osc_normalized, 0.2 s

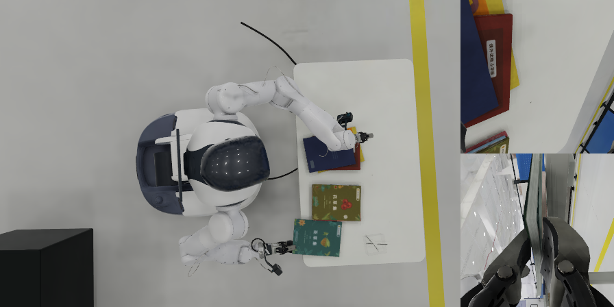R 311 -408 10, 100 6 1, 0 7 -100, 7. L 614 99 114, 58 10 -81, 79 14 59, 126. Camera 2 -28 2010, 1 4 -100, 100 -3 1

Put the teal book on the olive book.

[0.008, -0.035, 0.092, -0.031, -0.003, 0.013, 1.00, 0.000, 0.000, 0.000, 0.000, 0.000, 0.000, -0.99]
